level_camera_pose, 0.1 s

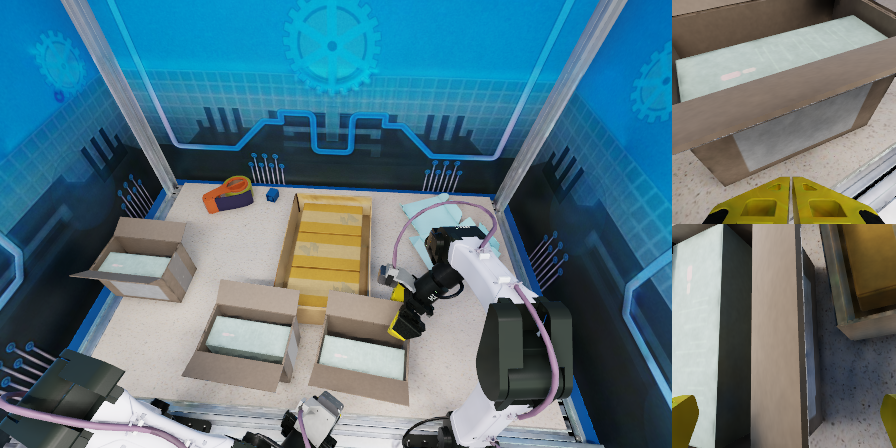R 132 684 312, -62 74 -24, 18 44 88, 93. L -7 704 136, 52 43 73, 81 1 -58, 1. Camera 818, 0 76 65, 100 0 0
R533671328438574476518544588093 L498676284552543573581501442001

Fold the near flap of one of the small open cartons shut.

R532670327437573473518547586093 L498676284552543574581501442001
